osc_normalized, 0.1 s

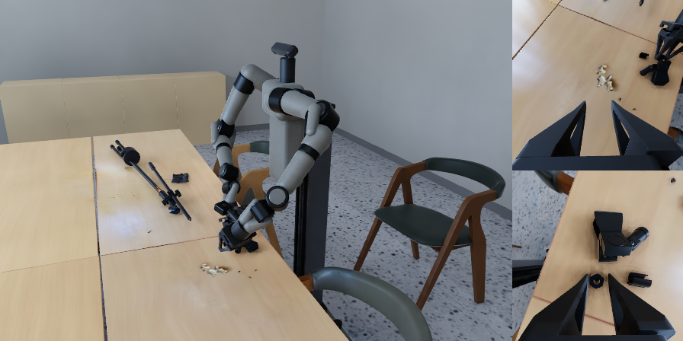R 275 169 15, -18 47 -87, 94 34 0, 32. L 397 425 136, 32 -56 -77, -87 -49 -1, 41. Base. Camera 703 1616 832, -30 -89 -34, -95 32 0

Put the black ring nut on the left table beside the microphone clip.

[-0.003, 0.004, 0.013, 0.000, 0.000, 0.000, 0.28, 0.000, 0.000, 0.000, 0.000, 0.000, 0.000, 0.08, 0.000, 0.000, 0.000]
